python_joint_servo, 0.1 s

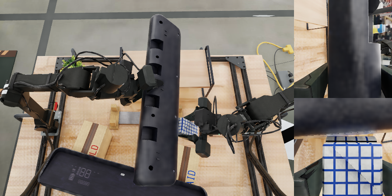R joints 27 71 67 -34 27 23, -88 -105 282, 10 84 -54, 99 -15 -5, 54. L joints -4 94 102 -38 -19 -91, 19 -11 376, 27 -85 -45, -3 -48 88, 55. Camera -305 13 1015, 41 0 -91, 0 -100 0
right.servo_j([0.479, 1.242, 1.177, -0.600, 0.468, 0.406])
right.gripper.move(0.054)
left.servo_j([-0.079, 1.634, 1.781, -0.665, -0.336, -1.582])
left.gripper.move(0.055)

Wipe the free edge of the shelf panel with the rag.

right.servo_j([0.413, 1.206, 1.149, -0.584, 0.418, 0.360])
right.gripper.move(0.040)
left.gripper.move(0.040)
